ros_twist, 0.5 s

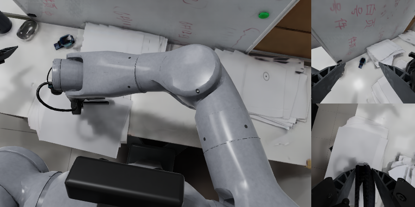R 232 272 101, -5 26 -97, 98 21 0, 36. L 348 485 231, 68 -43 -59, -53 -85 1, 83. Camera 106 -20 899, 19 3 -98, 17 -98 0

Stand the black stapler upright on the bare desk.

right_twist: {linear: {x: -0.044, y: -0.248, z: 0.030}, angular: {x: -0.01, y: -0.01, z: 0.22}}
right_gripper: {position: 0.024}
left_twist: {linear: {x: 0.000, y: 0.000, z: 0.000}, angular: {x: 0.00, y: 0.00, z: 0.00}}
left_gripper: {position: 0.083}
